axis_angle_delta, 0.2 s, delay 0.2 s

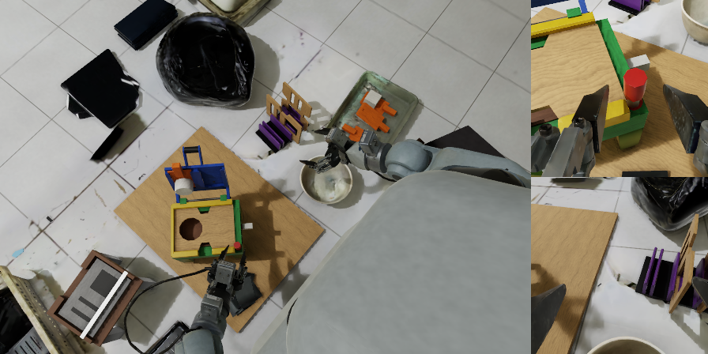R 307 -339 237, 79 20 -57, 25 -97 1, 101. L 261 17 207, 39 -72 -57, -88 -47 0, 45. Camera 123 51 1200, 21 -23 -95, -75 -67 0

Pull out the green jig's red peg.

left position: 0.4 -0.9 -0.6; rotation: 0.10 -0.43 0.90 0.2; gripper: 4.4
